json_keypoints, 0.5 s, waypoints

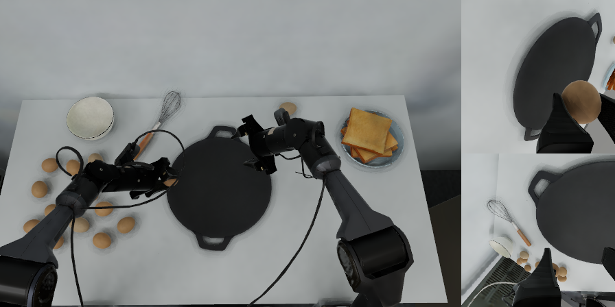R 401 -73 158, 19 54 -82, -80 -40 -45, 64. L 345 116 103, 23 -58 -78, 41 -67 62, 41. Camera 67 -48 985, 36 1 -93, -2 -100 -1
{"right": {"points": [378.5, -138.3, 255.7, 434.7, -56.2, 176.5, 367.8, -89.6, 138.8]}, "left": {"points": [317.9, 185.9, 196.9, 357.6, 95.7, 122.0, 332.6, 136.2, 84.5]}}

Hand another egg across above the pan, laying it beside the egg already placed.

{"right": {"points": [356.2, -81.4, 224.1, 382.2, 16.8, 148.0, 303.3, -5.9, 136.9]}, "left": {"points": [305.9, 122.9, 197.4, 343.3, 20.3, 140.4, 339.2, 57.2, 98.7]}}
